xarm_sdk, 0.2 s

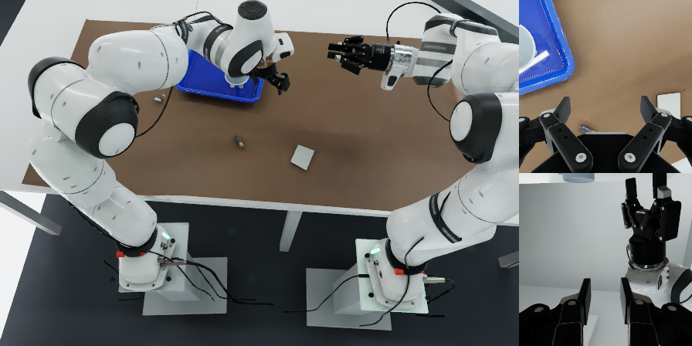R 506 -148 311, 11 99 0, -99 11 1, 30. L 459 35 182, 15 -14 -98, -44 -90 6, 87. Camera -293 27 1073, 44 2 -90, 6 -100 1
right.set_servo_cartesian([505.6, -148.1, 311.1, 56.5, 89.5, 140.3])
right.set_gripper_position(294)
left.set_servo_cartesian([459.4, 34.6, 182.3, 176.7, -11.3, -25.5])
left.set_gripper_position(848)

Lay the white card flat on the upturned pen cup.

right.set_servo_cartesian([495.3, -154.0, 309.4, -98.8, 89.6, -13.8])
left.set_servo_cartesian([384.6, -1.8, 126.9, 173.8, -16.2, -21.8])
left.set_gripper_position(850)
